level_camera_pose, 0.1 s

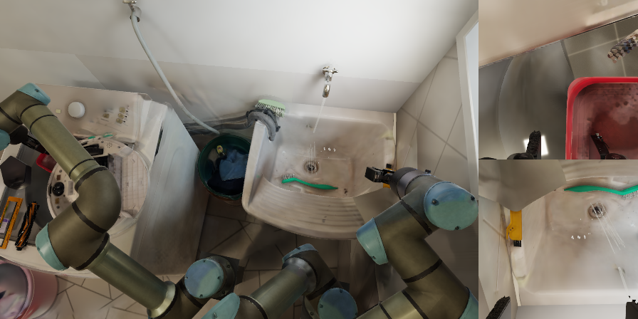R 334 778 243, 9 87 48, -98 -1 20, 88. L -843 928 425, 5 100 -3, 87 -5 -49, 40. Camera 1391, -9 93 36, 99 10 0
R584694311509587548402499520088 L289732356505600497587495451040

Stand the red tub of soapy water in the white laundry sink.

L289732356505600497587495451000
